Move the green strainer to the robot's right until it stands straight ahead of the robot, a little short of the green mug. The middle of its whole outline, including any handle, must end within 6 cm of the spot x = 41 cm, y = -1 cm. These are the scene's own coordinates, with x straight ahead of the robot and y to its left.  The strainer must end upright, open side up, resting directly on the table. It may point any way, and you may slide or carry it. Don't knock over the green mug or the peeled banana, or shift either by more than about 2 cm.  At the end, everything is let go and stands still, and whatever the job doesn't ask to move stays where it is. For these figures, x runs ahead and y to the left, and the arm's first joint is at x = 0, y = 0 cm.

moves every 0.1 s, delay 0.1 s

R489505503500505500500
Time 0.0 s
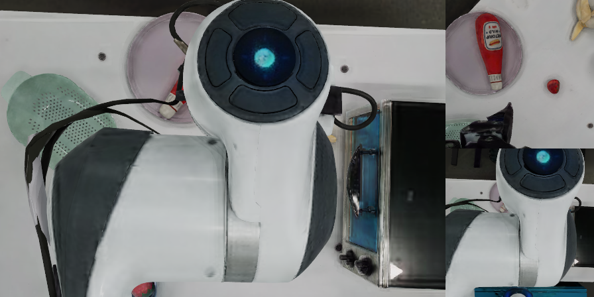C587 R505657265501600503571501429083e506579142

R478509506499510500500
R467514510499513500500
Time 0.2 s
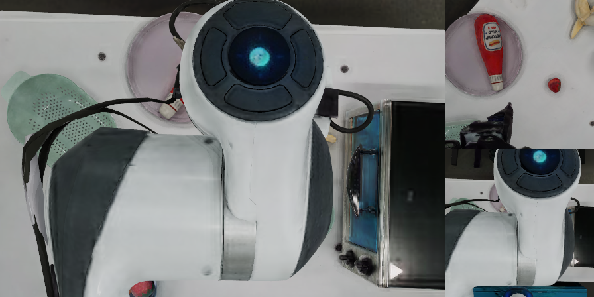C587 R503658265501600503567501426083e506579143

R468514511499515500500
R477510509499512500500
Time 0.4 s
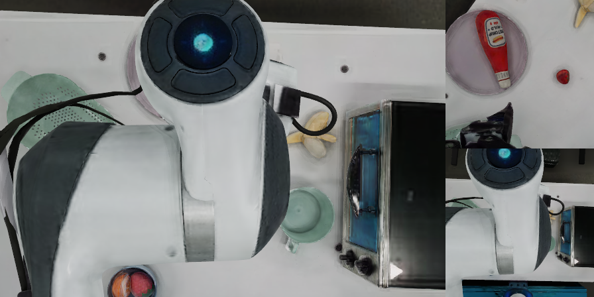C587 R496661267501600501559501419083e504580145

R477511508499511500500
R474513509499514500500
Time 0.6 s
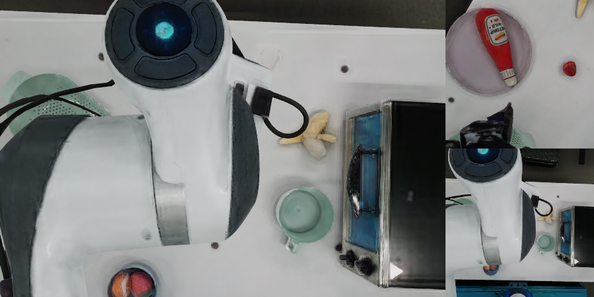C587 R491664269501600501552500414083e503581148

R474513508500512500500
R475513509500512500500
